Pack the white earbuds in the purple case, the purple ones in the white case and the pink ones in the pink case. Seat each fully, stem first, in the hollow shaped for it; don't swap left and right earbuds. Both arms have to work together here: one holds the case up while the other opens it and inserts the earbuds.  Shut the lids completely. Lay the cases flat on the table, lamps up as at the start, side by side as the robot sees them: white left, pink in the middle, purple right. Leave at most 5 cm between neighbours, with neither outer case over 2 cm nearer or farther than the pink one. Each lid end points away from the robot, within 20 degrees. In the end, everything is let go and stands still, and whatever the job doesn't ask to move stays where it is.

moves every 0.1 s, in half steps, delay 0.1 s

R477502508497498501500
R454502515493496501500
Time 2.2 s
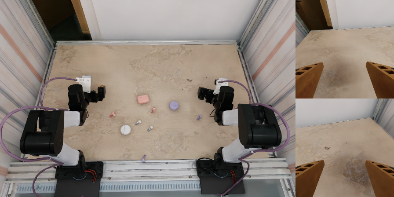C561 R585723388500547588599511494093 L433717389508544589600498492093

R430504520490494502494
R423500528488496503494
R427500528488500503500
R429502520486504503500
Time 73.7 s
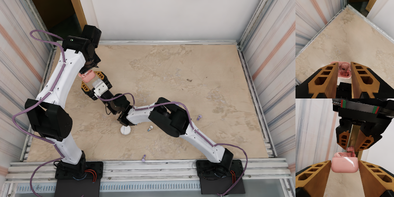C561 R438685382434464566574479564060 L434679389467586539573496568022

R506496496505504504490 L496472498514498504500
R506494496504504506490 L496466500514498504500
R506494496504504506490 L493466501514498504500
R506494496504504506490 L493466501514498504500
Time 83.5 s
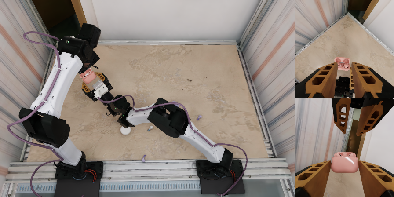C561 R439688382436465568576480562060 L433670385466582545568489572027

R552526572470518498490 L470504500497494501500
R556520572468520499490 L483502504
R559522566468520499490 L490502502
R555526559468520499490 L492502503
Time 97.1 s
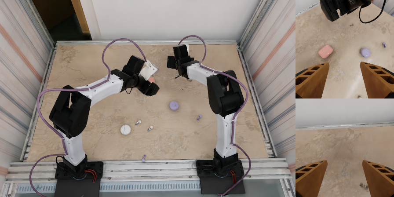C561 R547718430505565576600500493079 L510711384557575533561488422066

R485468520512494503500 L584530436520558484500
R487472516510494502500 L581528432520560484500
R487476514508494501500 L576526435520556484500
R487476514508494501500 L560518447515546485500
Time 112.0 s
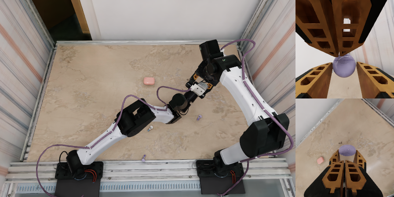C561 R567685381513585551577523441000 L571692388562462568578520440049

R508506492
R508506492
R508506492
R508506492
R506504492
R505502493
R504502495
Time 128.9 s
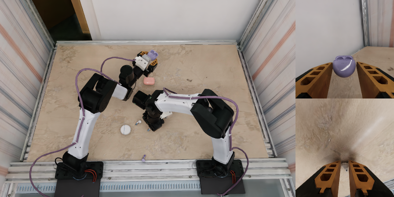C561 R508737341496600498559500420015 L508703425562489578578519440049

R507408534506494501500
R510414533507494503500
R525418548512490503500
R537418561517486501500
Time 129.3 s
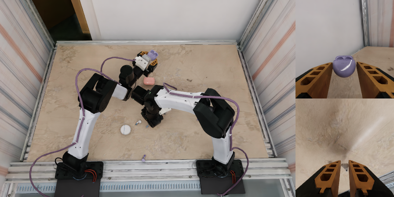C561 R507730344495600498560502420015 L508703425562489578578519440049

R538414579521484502500
R530422567521484502500
R535420565522484501500
R542418566523482497500
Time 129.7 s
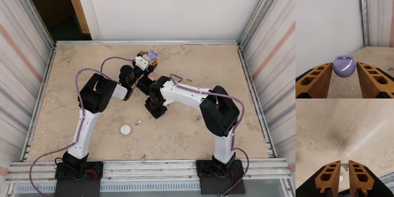C561 R511725353493600503563506422015 L508703425562489578578519440049

R549410580528482497500
R544416569525484498500
R549416564526484496500
R552414561527482494500
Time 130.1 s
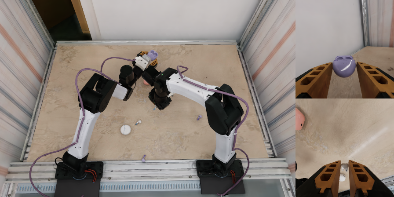C561 R515719362493599509566512426015 L508703425562489578578519440049

R559408571529482493500
R552414561527486494500
R555410559527486492500
R561410556525484491500
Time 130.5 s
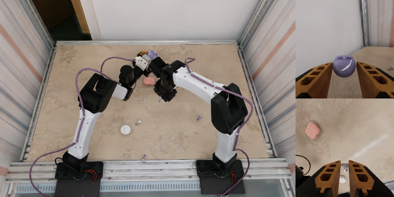C561 R521713370493598516570516431015 L508703425562489578578519440049

R569402562528484490500
R562410553525486491500
R565408547527486488500 L514498493498502499490
R567406546526486485500 L528498486497504497490
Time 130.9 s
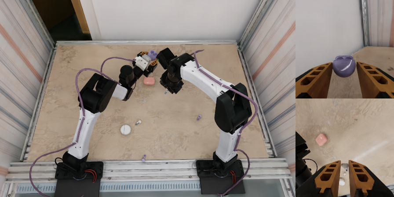C561 R529707378495597523574519436015 L508703425562489578578519440049

R578400553528486486500 L541498481497504497490
R568408544527488488500 L538498482497504497490
R571408537526488485500 L550498474493504495490
R575404534527488483500 L557500472489504495490
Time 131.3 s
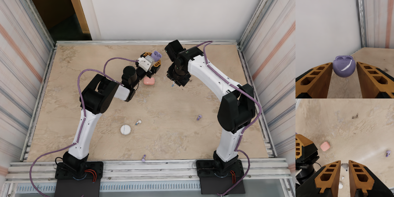C561 R536701384497596529577520439015 L514702422565488575576518437049

R583396540528488481500 L567498466487504494490
R575404534527490483500 L555496473490502493490
R577402529525490482500 L555492469492502494490
R579402523524488480500 L553490468490502493490
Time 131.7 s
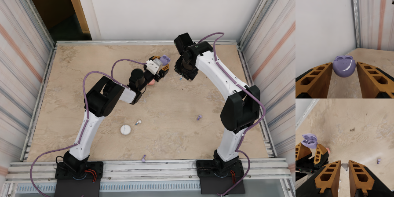C561 R546694390502594535581519444015 L526703415569490572572514432049

R590394528527490479500 L561488463490502493490
R580402521526492481500 L548488470492500494490
R576404515524492480500 L552484464492502494490
R574406510522490479500 L551484461490502493490
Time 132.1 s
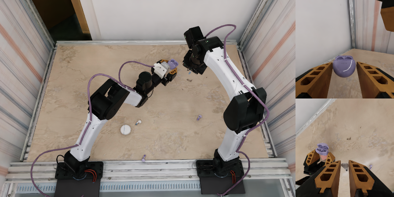C561 R554688393506592539583518447015 L534703410571492569570510429049

R581402513523492477500 L560480456490502493490
R570410508521494481500 L545476465492500492490
R559414504520494483500 L548470460495502491490
R550420500520494484500 L549470458495500491490
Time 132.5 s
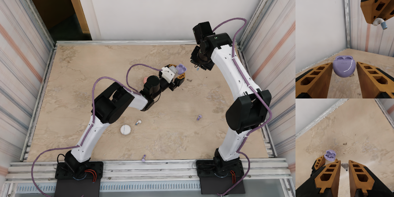C561 R563682395510590542586514450015 L545704401575494566566505425049

R550422500518496484500 L555464452494500489490
R546424500519498486500 L542466463496500489490
R538428499518500488500 L545456465502500486490
R530436496517500490500 L546448469508498482490
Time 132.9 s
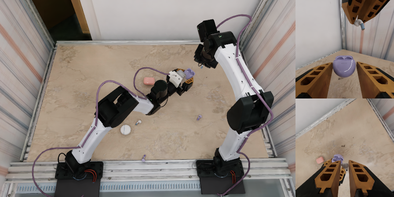C561 R566680396512589544587512452015 L553702395577493564564501423049

R528438497517500490500 L546444474511496479490
R528438497517500492500 L542448472515496474490
R526438496517500492500 L537456470517496475490
R525438498517500492500 L525456478517494475490
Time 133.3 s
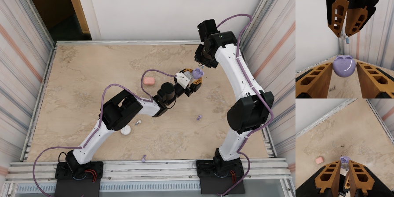C561 R566680395513589544587511453015 L561695390576483562563500422049

R525438498517502492500 L514454482517494477490
R525438498517502492500 L506450485517492477490
R525438498517502492500 L500458489512492481490
R523446497517500492500 L497468492510494487490
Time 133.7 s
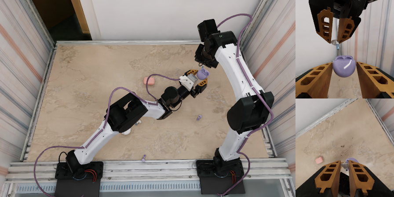C561 R566680395513589544587511453015 L565691387574472561563498423049

R521454496517500492500 L493478495508494492490
R519460495517500492500 L493484497507494494490
R519466495517502492500 L494486498506494496490
R517462501518502493500 L494488498506496496490
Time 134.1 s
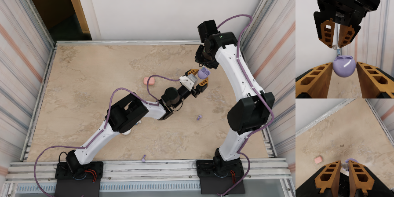C561 R567681394514590542587509452015 L565690387573470561564497423049

R517462505520502493500 L494490498503496497490
R515462506521502496500 L496490498503496497490
R514458508521502496500 L496490498503496497490
R513452510523502497500 L496490498503496497490
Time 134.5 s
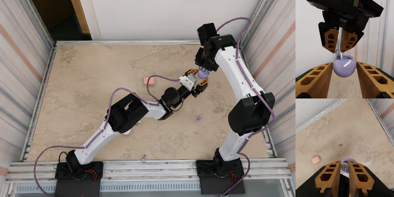C561 R567683393514590541587508452015 L565689387573470561564497423049

R512450512523500497500 L496490498503496497490
R513450510521500496500 L496490498503496497490
R513448510521500496500 L497490497505496498490
R513448510521502496500 L497492497
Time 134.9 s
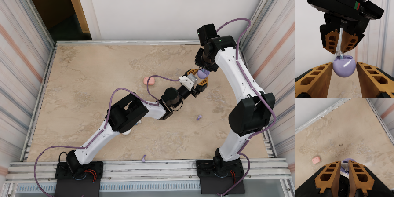C561 R567683393514590542587509452015 L565689387572469562564497424049

R514450508519502495500 L499494497
R514450508519502495500 L499496497
R514450508519502495500
R514450508519500495500
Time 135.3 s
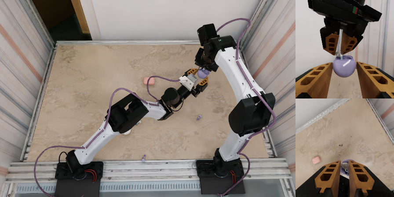C561 R567683393514590542587509452015 L565688387572468562565498424049

R514448508519500495500
R514450508519502495500
R514450508519502495500
R514448508519502495500
R514450508519500495500
R514450508519500495500
R514450508519502495500
R514450508519502495500
R514450508519502495500
R514450508519500495500
R514450508519500495500
R514450508519500495500
R514450508519502495500
R514448508519502495500
